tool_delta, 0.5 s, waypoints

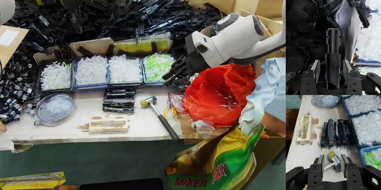R 77 582 629, -76 65 2, 2 -1 100, 28. L -274 516 891, -2 98 17, 13 17 -98, 38. Camera 727, -1 72 69, 100 2 0

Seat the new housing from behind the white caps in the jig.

R498500501500500501500 L499503501499500500500
